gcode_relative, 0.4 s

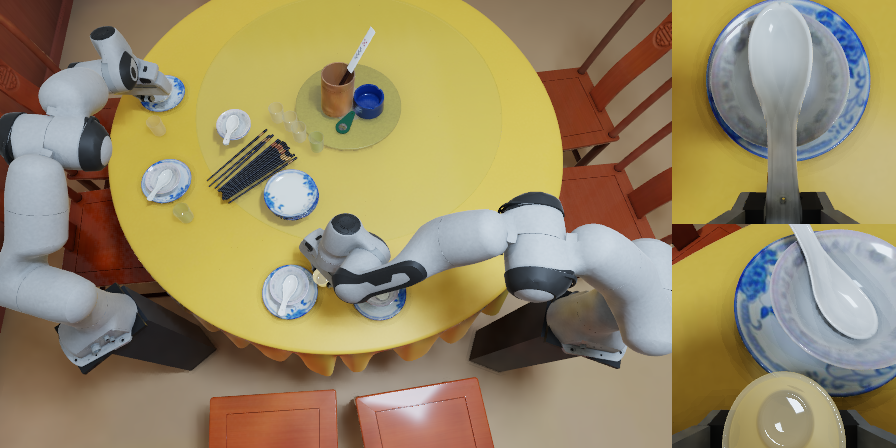R 118 52 48, -20 24 -95, 73 69 2, 50. L 725 665 94, 1 -2 -100, -3 -100 2, 17. Camera -225 -5 1264, 39 2 -92, 1 -100 -1

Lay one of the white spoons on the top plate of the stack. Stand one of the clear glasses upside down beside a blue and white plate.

T1 G91 G1 X0.2 Y-0.1 Z0.5 A-0.3 B0.0 C0.3 S40.2
T2 G91 G1 X0.0 Y0.0 Z0.9 A0.0 B0.0 C0.0 S2.3
